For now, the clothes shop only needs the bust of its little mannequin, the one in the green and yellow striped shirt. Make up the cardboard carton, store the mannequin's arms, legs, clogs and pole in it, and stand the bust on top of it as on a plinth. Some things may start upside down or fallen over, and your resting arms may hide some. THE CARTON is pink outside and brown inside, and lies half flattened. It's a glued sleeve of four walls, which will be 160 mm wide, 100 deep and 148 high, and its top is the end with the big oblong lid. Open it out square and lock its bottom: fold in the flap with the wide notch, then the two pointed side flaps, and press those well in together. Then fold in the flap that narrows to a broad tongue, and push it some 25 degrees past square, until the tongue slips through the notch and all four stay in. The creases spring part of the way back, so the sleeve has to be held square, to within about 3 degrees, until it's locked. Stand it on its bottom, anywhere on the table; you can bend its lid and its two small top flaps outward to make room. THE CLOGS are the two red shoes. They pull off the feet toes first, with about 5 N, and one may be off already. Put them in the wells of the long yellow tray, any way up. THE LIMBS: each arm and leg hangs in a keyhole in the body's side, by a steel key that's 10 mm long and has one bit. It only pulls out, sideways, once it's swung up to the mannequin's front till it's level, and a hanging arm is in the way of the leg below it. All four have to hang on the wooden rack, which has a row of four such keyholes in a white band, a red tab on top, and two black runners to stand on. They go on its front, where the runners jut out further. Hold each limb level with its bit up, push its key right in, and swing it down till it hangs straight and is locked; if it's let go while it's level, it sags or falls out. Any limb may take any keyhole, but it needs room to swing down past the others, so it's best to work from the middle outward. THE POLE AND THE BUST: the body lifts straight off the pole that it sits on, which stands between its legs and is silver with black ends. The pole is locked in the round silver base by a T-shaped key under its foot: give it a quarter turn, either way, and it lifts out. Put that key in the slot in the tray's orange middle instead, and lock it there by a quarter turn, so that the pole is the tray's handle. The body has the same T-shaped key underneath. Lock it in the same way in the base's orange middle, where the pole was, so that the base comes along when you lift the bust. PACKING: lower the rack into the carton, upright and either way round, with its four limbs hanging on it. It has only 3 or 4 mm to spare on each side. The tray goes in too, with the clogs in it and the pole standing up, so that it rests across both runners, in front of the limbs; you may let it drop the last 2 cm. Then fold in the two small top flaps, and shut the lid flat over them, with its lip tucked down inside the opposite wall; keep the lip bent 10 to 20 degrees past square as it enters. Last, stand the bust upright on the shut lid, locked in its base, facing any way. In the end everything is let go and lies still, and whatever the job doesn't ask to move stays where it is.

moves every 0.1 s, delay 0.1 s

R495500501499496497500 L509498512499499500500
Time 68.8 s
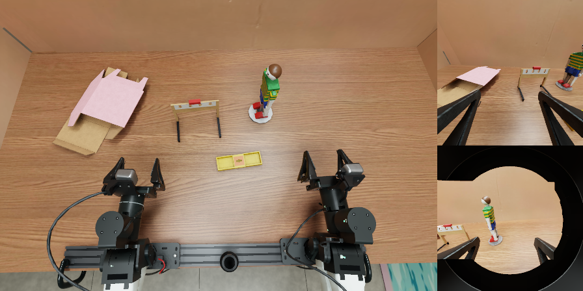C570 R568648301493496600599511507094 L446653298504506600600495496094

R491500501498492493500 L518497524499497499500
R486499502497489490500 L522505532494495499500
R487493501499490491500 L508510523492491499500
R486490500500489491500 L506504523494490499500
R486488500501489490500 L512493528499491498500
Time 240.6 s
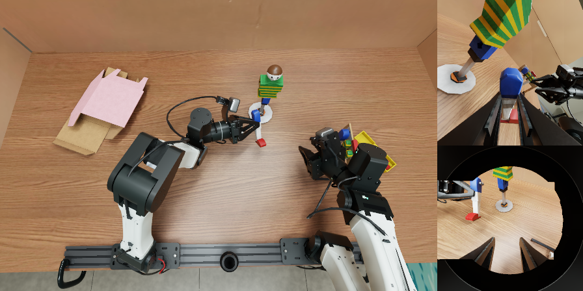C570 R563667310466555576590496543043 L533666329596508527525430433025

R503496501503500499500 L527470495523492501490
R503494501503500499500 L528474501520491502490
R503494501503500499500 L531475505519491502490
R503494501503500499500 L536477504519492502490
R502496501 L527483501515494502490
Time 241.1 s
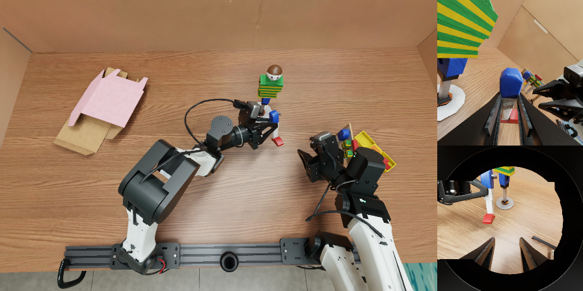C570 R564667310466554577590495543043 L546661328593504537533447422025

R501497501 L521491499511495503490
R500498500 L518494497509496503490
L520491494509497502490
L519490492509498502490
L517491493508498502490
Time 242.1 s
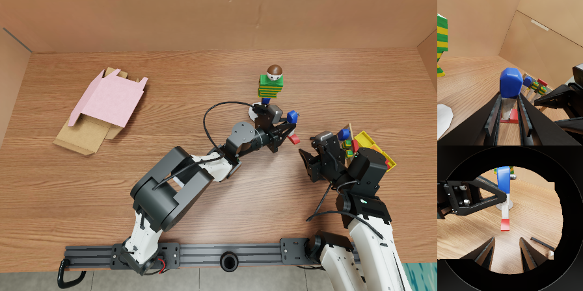C570 R564666310466553578590494543043 L555659327590503544541460418025

L510493494505500501490
L508493495504500500490
L508493495503501500490
L508493495503501500490
L508493494503502500504
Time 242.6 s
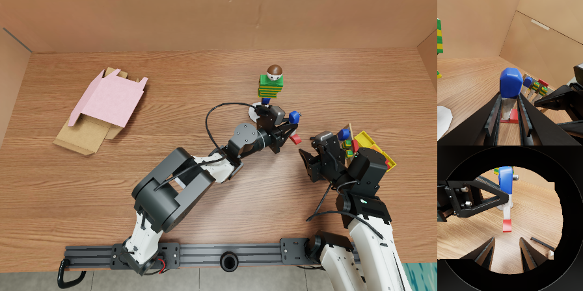C570 R564666310466553578590494543043 L556659327589503545543461418025

L507494495503501500490
L504496497502501500493
L501496499501500500493
L500497500501500500493
L500497500
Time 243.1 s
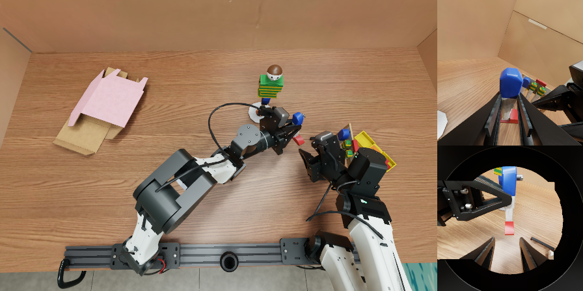C570 R564666310466553578590494543043 L558658326590503544542463417025

L500497500
L500497500
L500497500
L500497500
L500497500
L500498500
L500498500
L500498500
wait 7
R500502504500499501500
R499503509499498502500
R499502512500497502500
R499496515501496502500
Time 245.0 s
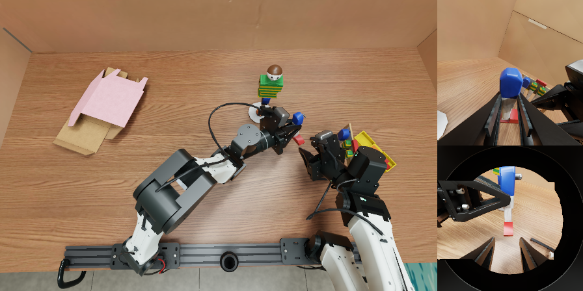C570 R564668311465554577590495544043 L558658326590503544542464417025

R497492516503495502500
R496491516504495501500
R495495514502496501500
R494498513501498502500
R495501513500499501500
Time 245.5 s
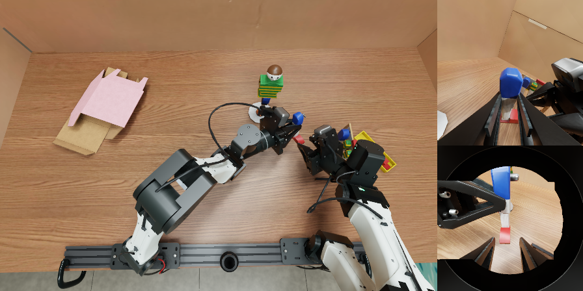C570 R564668316462552577589496546043 L558658326590503544542464417025

R495504511500500500500
R495504511
R495504510
R496505507
R496506504498500501500
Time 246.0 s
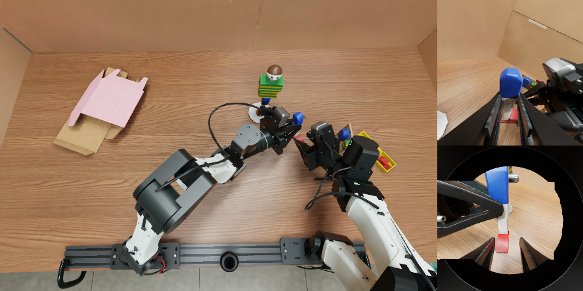C570 R563670319462551577588495547043 L558658326590503544542464417025

R495507501
R494509500
R494510498498499501500
R495512496496499501500
R496511497496499501500
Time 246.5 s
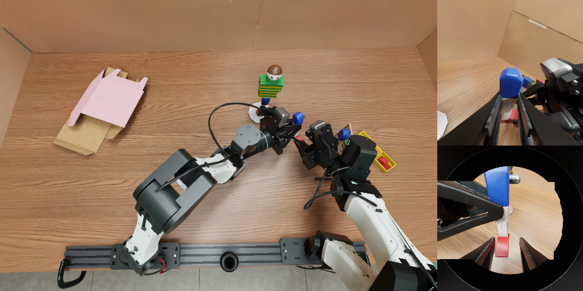C570 R562670320461550577588495547043 L558658326590503544542464417025

R496509497497499501500
R496508497497499501500
R496507497
R496506498
R497505498
